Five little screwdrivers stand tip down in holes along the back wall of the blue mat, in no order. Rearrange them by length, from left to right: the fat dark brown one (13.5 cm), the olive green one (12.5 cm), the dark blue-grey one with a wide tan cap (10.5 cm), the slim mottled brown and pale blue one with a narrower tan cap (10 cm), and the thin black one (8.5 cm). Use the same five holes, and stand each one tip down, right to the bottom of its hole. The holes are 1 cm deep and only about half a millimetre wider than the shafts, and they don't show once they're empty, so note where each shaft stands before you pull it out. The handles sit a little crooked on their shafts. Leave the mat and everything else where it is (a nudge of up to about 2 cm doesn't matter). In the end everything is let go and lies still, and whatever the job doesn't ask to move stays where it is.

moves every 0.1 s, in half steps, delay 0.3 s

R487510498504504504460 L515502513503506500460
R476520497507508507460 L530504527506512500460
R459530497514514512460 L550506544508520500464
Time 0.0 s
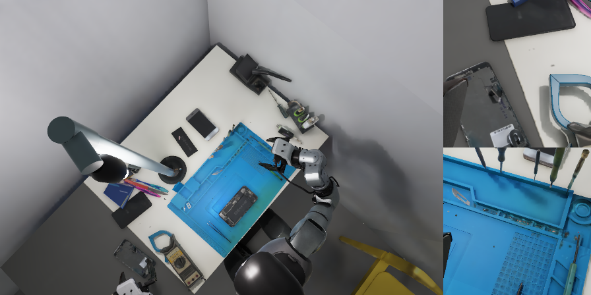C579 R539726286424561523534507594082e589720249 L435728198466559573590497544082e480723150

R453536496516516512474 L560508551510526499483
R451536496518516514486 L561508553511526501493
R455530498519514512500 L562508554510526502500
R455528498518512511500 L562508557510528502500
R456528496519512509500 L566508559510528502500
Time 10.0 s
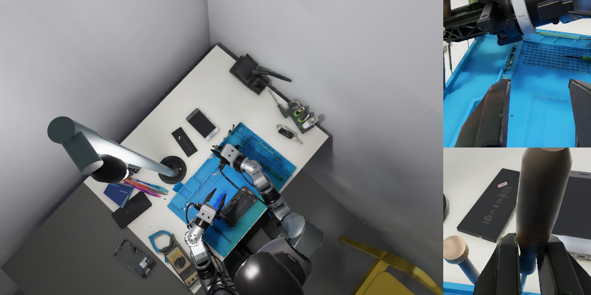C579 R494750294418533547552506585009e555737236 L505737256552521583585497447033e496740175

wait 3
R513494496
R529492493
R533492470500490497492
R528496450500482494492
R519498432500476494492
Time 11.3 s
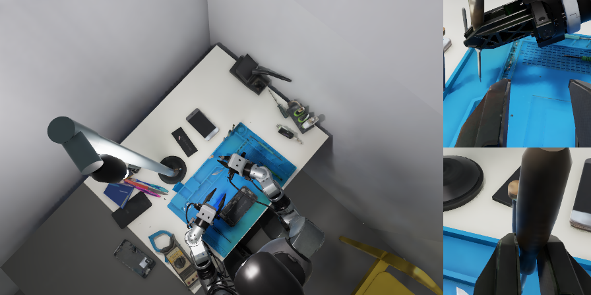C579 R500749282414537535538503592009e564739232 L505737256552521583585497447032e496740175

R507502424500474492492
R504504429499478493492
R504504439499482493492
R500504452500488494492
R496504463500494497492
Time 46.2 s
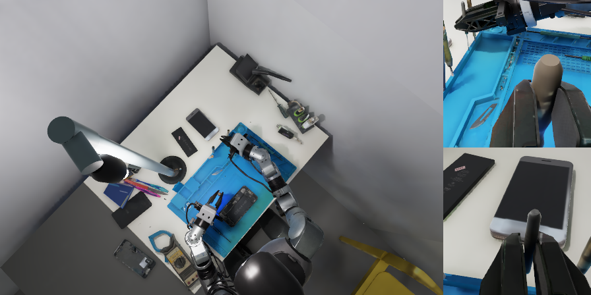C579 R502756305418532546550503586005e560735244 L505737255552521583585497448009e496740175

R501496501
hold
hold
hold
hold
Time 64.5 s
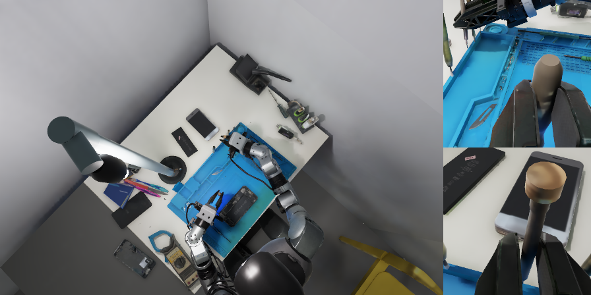C579 R502755304417539540542498591008e561733247 L505737255552521583585497448009e496740175

R501508499
R501506499
R501504499
hold
hold
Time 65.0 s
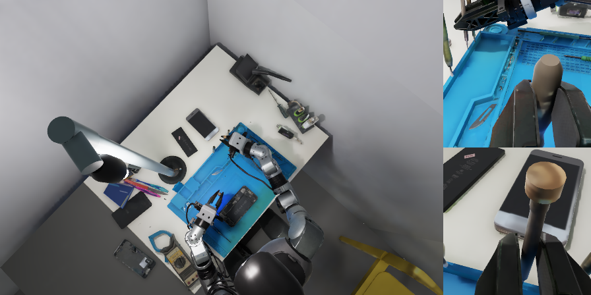C579 R503756305417539540542498591008e561733246 L505737255552521583585497448009e496740175

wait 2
R499502499
hold
R500502500
R500502500
R500504500
hold
R500504500499498499493
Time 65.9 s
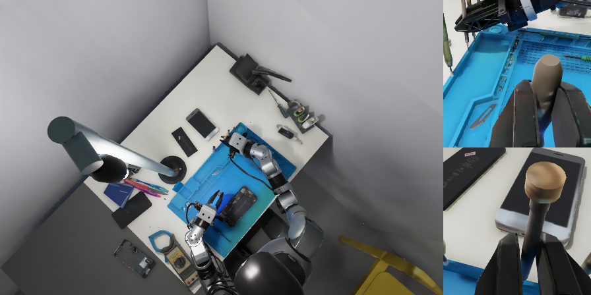C579 R503756304417539539542499591008e561734246 L505737255552521583585497448009e496740175

hold
hold
hold
hold
R500502500
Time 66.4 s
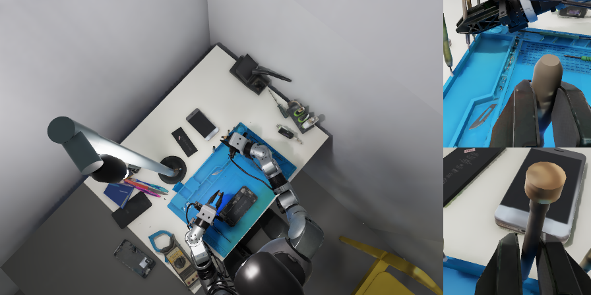C579 R503757304417540539542499591008e561733246 L505737255552521583585497448009e496740175

R500506500
R499510501
R500512500
R500510500
R500506500
R500504500
hold
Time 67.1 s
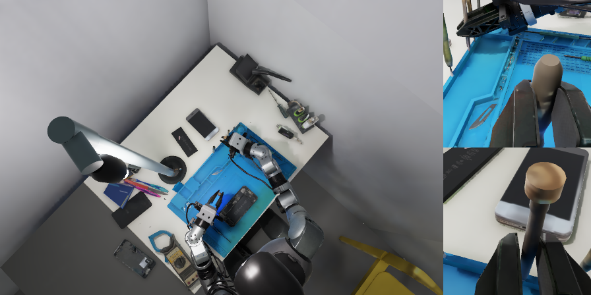C579 R503758304417540538542499591008e561733247 L505737255552521583585497448009e496740175

hold
hold
R500502500500500500521
R500502500500500500521
R499502499500500500515
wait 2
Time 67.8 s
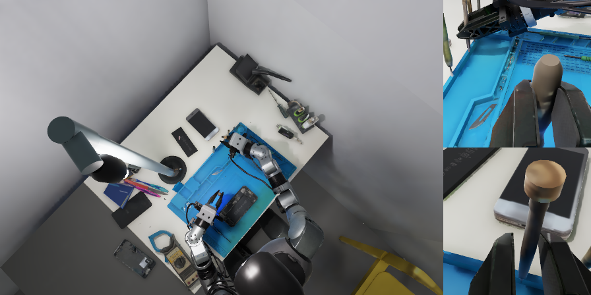C579 R503759304417540539542499591019e561733247 L505737255552521583585497448009e496740175

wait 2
R516498491
R533500483
R550498471
R554494464500498503500
R541486452500494503500
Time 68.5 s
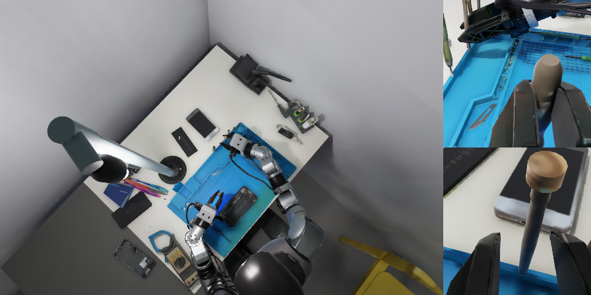C579 R505760303417540539542498591027e562734245 L505737255552521583585497448009e496740175

R526482442501490504500
R508478428500488503500
R498480421500486503500
R494480425500484503500
R494484425499484501500
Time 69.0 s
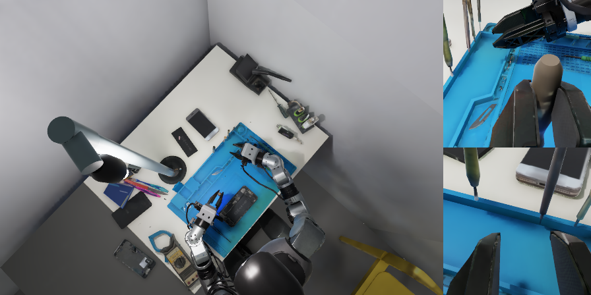C579 R514759293415540536538498592027e571737236 L505737255552521583585497448009e496740175

R495486420499484501500
R494486416499484501500
R494486416500484500500
R496484415500484500500
R497486416500484500500
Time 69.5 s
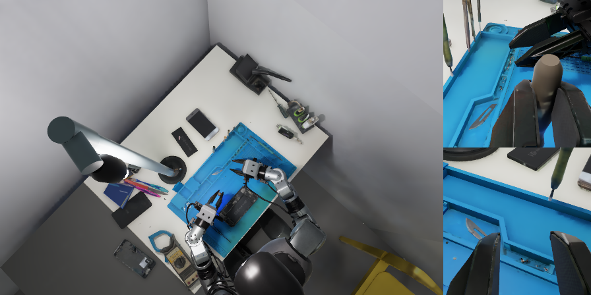C579 R513755276411537525527499596027e576737226 L505737255552521583585497448009e496740175

R494486416499482501500
R491486419499482501500
R494492443500488500500
R481494458500492500500
R470496467499494499500
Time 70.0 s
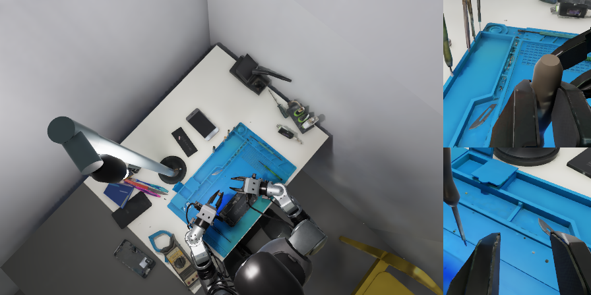C579 R512751259408537515516499599027e580736217 L505737255552521583585497448009e496740175

R477502475
R478506485
R478506493
R475506496
R480512496
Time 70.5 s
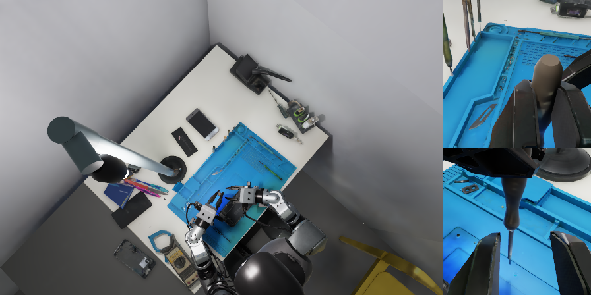C579 R507749252407536509509498600027e580736216 L505737255552521583585497448009e496740175

R486514496494500497500
R487512498
R489510497
R489510497
R489510497
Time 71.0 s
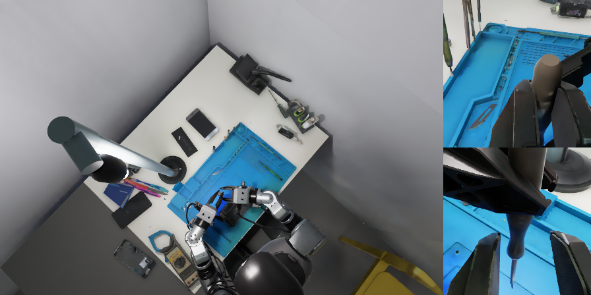C579 R502748252407536509509497600027e576737218 L505737255552521583585497448009e496740175

R492510497
R499510496
R502510496
R502510496
R502510496
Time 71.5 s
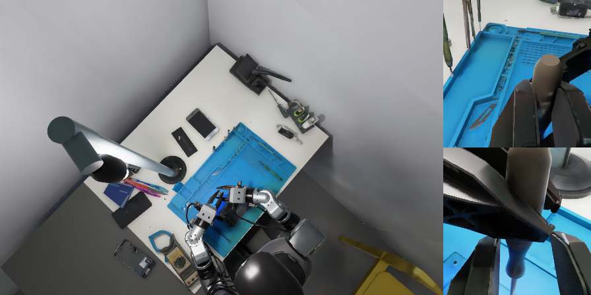C579 R499748252407536509508497600027e574738219 L505737255552521583585497448009e496740175

R502508496
R502506496
R503506497
hold
hold
hold
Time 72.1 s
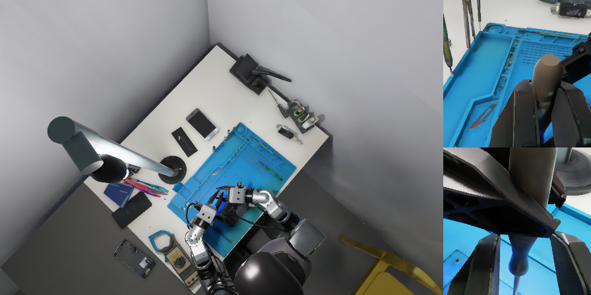C579 R499749252407537509509499600027e574738219 L505737255552521583585497448009e496740175

hold
R500500497500500500473
R497500494500500500473
R499500496500500500487
R500500500500502500493
R501498501501502501493
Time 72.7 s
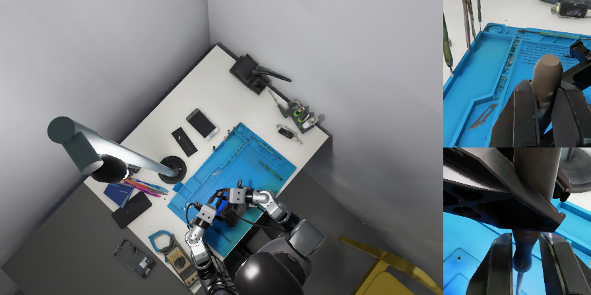C579 R500750251407537508508499600011e574738219 L505737255552521583585497448009e496740175

R501498501501500501493
hold
hold
hold
L499500501500500500524
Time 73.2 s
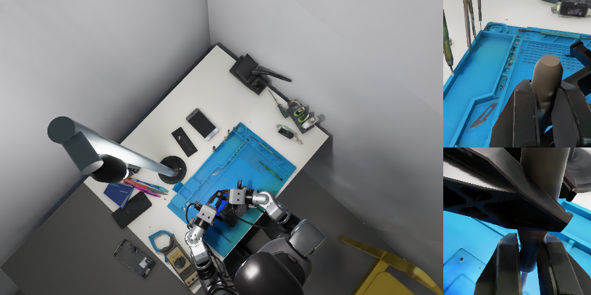C579 R499750251407537508509499600008e574738218 L505737255552521583585497448009e496740175

L499500501500500500524
L499500501500500500517
hold
hold
hold
hold
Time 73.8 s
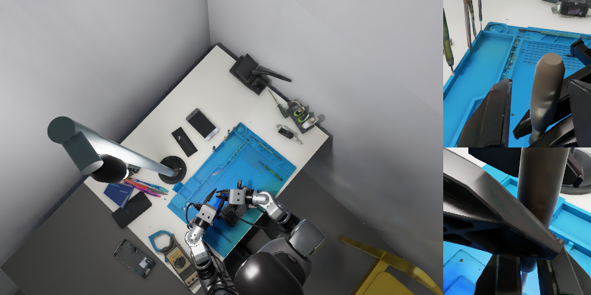C579 R499749251407536509509499600008e574738218 L505737256552521583585497448031e496740175

R503500506
R507500510
R516500526
R521496538
R517496557500506503493
R508494568500512506493
R492496577500522508493
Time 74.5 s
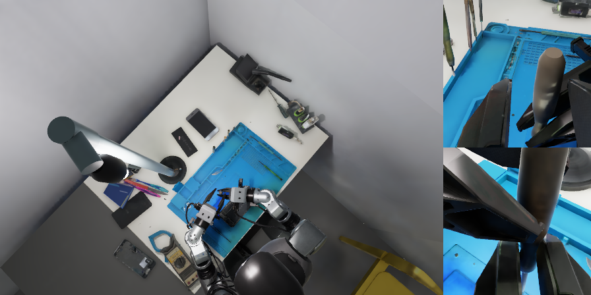C579 R501750253407537508508499600008e574738219 L505737256551521583585498448031e496740175

R479496581499528511493
R480498567500526508493
R478498565500526508493
R477498567498526510493
R474496567499526511493
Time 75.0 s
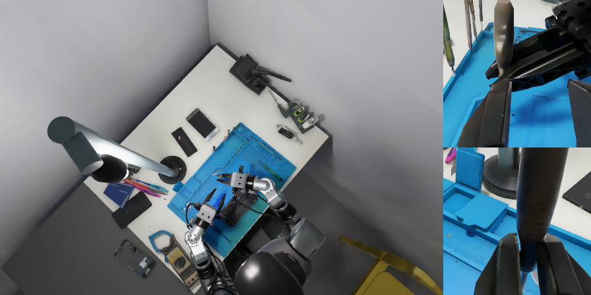C579 R499749267407532519520500598008e569739225 L505737256551521583585498448031e496740175

R483500547500518506493
R485500538500514506493
R486498535501510504493
R484496533500510506493
R484496528501508504493
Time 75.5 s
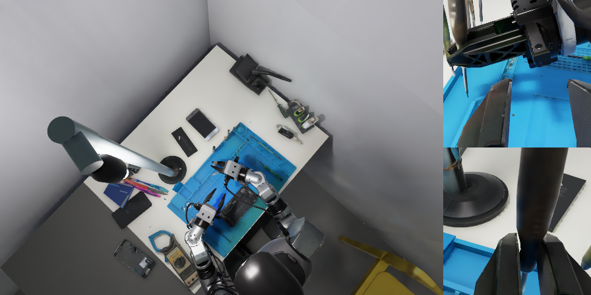C579 R494749279410527534536502593008e562739228 L505737256551521583585498448031e496740175

R489496524501506504493
R491496517
R491494514
R488494514
R487494515
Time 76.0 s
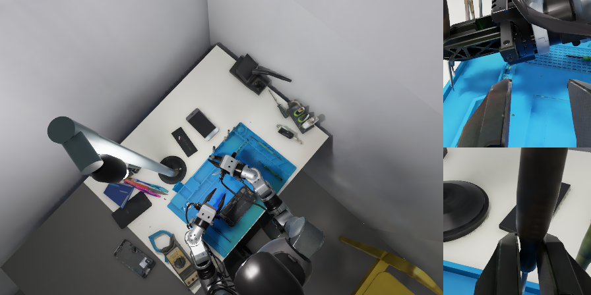C579 R491750284412526539541502591008e558739231 L505737256551521583585498448031e496740175

R488494516
R491492514
R494492508
R495490507
R497488506
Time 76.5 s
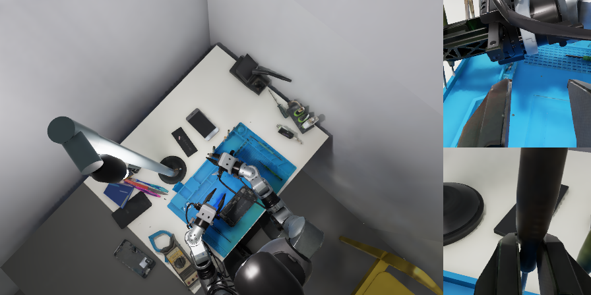C579 R489751286412526539541503591008e557738233 L505737256551521583585498448031e496740175

R496488504
R496488504
R497490503
R499494501
R499496501
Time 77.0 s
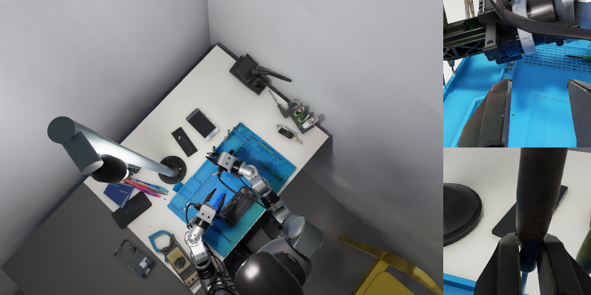C579 R489751287412526539541503591008e556738233 L505737256551521583585498448031e496740175

R499496501
hold
hold
hold
hold
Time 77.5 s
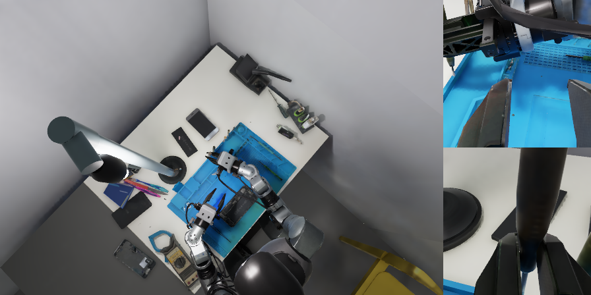C579 R489750287412525540541503591008e556738233 L505737256551521583585498448031e496740175

R501502499
hold
R500502497
R500506497
R501506499
R500508497
R502510496
R502512496
R502512496
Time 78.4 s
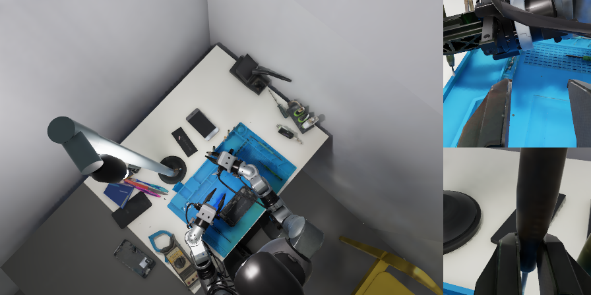C579 R489749288411524540541502591008e556738233 L505737256551521583585498448031e496740175

R500510497
R500510497
R500510497
R500508497
R500506497
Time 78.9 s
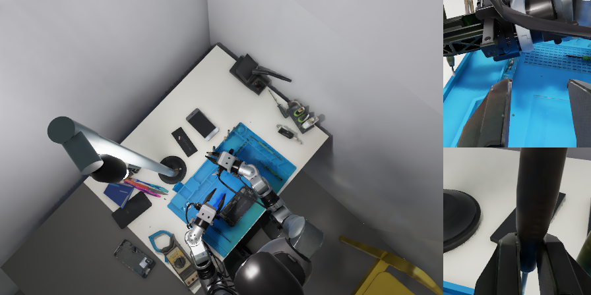C579 R489750288411524540541502591008e556738233 L505737256551521583585498448031e496740175

R501506499
hold
hold
hold
hold
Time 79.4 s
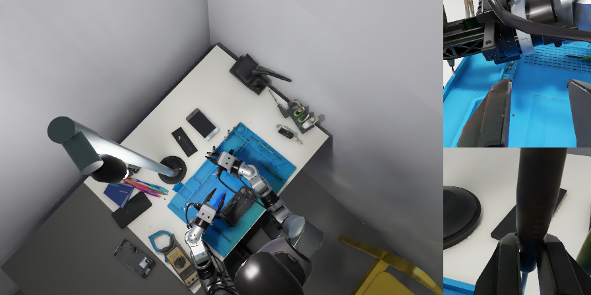C579 R489751287412525540541502591008e556738233 L505737256551521583585498448031e496740175

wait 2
R500502500
hold
R500502500
R500502500
R500504500
R500504500
hold
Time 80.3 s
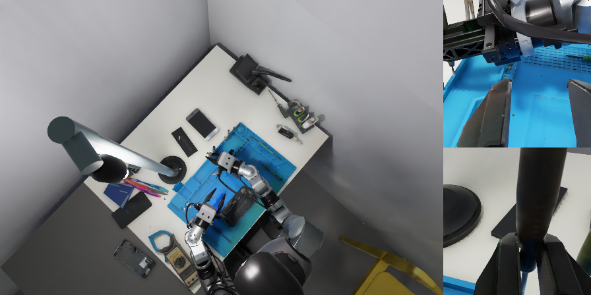C579 R489752287412525540541502591008e556738233 L505737256551521583585498448031e496740175

hold
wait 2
R500504500
R500508500
R500510500
R500510500
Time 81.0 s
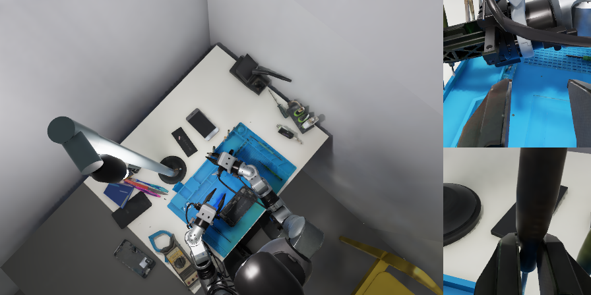C579 R489752287412525540541502591008e556738233 L505737256551521583585498448031e496740175

R500508500
R500508500
R500504500
hold
hold
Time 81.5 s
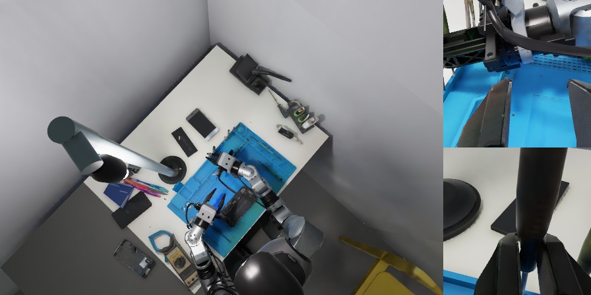C579 R489754287411525539541502591008e556738233 L505737256551521583585498448031e496740175

hold
R500502500499502499514
R500502500499502499511
R500502500499502499508
hold
hold
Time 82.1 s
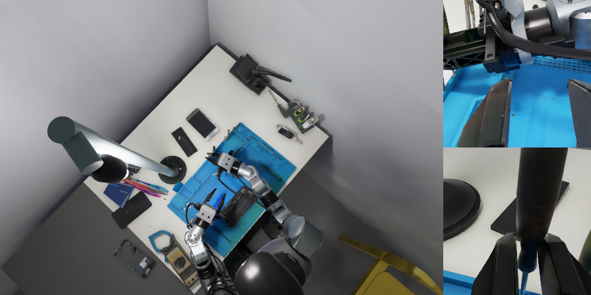C579 R489754287412525540542503591014e556738233 L505737256551521583585498448031e496740175

hold
R513500494
R529500487
R546496477
R549490474
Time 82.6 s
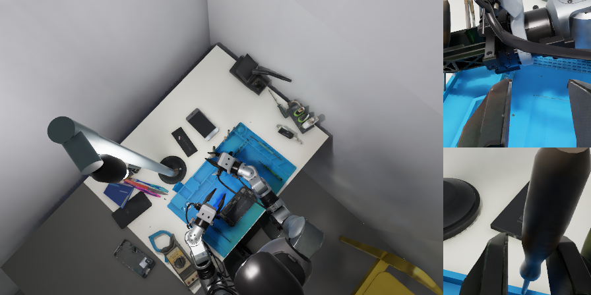C579 R489755287412525540542503591018e557738232 L505737256551521583585498448031e496740175

R539486478
R538472479
R545464475
R541464479
R529468484
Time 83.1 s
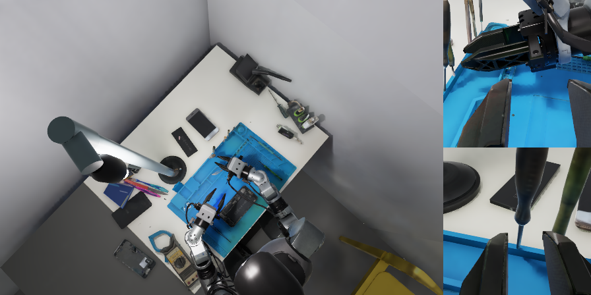C579 R499754283413526541543502590018e563739226 L505737256551521583585498448031e496740175

R515482492
R509492498
R504500499
R504502499
hold
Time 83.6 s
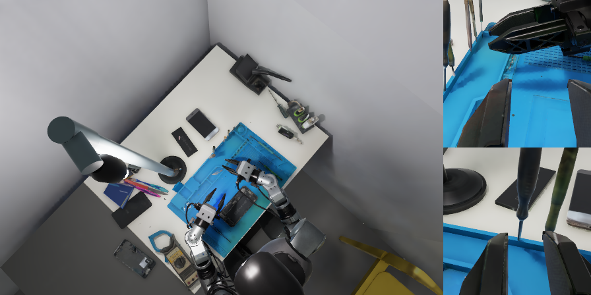C579 R505748279412525541543502590018e568739222 L505737256551521583585498448031e496740175

hold
hold
hold
hold
hold
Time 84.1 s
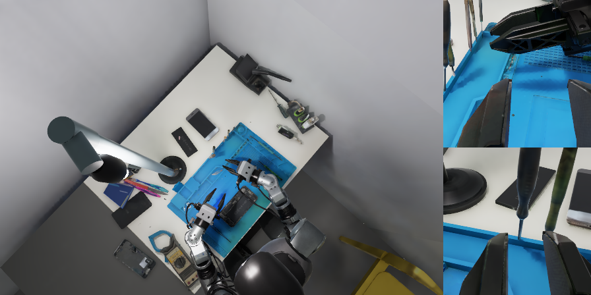C579 R506748279412525541543502590018e568739222 L505737256551521583585498448031e496740175

hold
hold
hold
hold
hold
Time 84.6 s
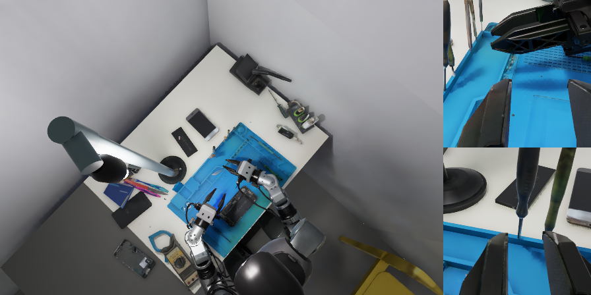C579 R506748279412525541543503590018e568739222 L505737256551521583585498448031e496740175

hold
hold
hold
hold
hold
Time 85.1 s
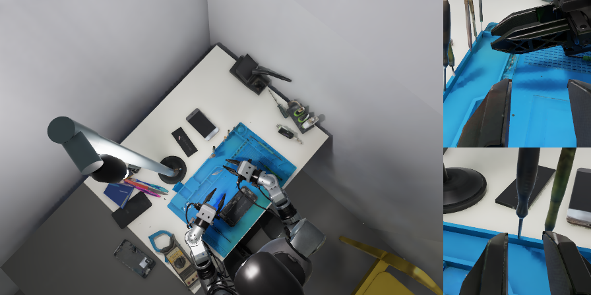C579 R506748279412525541543503590018e568739222 L505737256551521583585498448031e496740175

done
